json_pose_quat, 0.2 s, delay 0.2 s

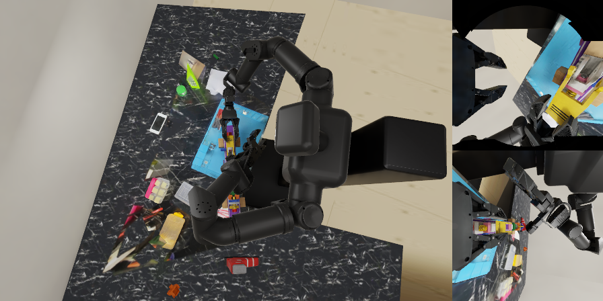R 283 -55 151, -27 96 -11, 96 27 0, 39. L 133 -103 178, -28 -73 -62, 68 -61 41, 51. Camera 245 211 1259, 4 -19 -98, -98 -21 0
{"right": {"position": [0.283, -0.055, 0.151], "rotation": [0.532, -0.448, -0.596, -0.403], "gripper": 0.039}, "left": {"position": [0.133, -0.103, 0.178], "rotation": [0.334, 0.853, 0.289, -0.279], "gripper": 0.051}}

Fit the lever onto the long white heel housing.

{"right": {"position": [0.281, -0.055, 0.138], "rotation": [0.532, -0.450, -0.595, -0.402], "gripper": 0.032}, "left": {"rotation": [0.333, 0.853, 0.289, -0.279]}}
